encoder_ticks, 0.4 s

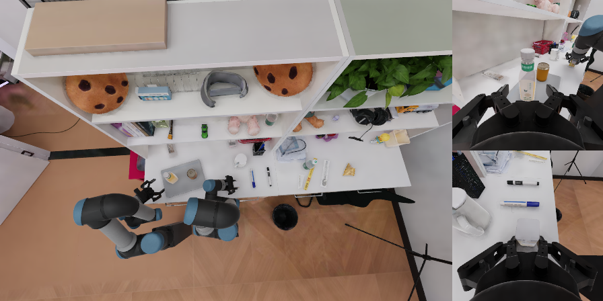R joints -196 -77 158 -184 -126 68, 285 -319 46, 2 -62 -79, -100 -2 0, 41. L joints -176 -59 158 -241 -139 31, 346 191 159, 56 -72 -40, -79 -61 0, 85. Camera 123 -230 1553, 27 -4 -96, -14 -99 0
-185,1171,3847,-51,615,2818,41,42,1377,3849,-694,465,2400,85

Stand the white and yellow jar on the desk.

-186,1184,3848,-66,615,2816,7,42,1377,3849,-694,465,2400,85
